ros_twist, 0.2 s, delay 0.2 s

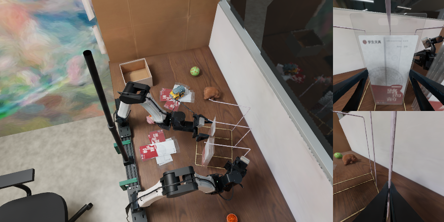R 568 -175 149, 78 61 -16, 62 -79 -1, 3. L 450 -4 206, 93 -36 -3, -36 -93 -1, 82. Camera 101 -458 1240, 13 51 -85, 97 -24 0

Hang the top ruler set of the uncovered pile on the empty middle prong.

right_twist: {linear: {x: 0.000, y: 0.000, z: 0.000}, angular: {x: 0.00, y: 0.00, z: 0.00}}
right_gripper: {position: 0.000}
left_twist: {linear: {x: 0.003, y: 0.000, z: 0.000}, angular: {x: 0.00, y: 0.00, z: 0.00}}
left_gripper: {position: 0.091}
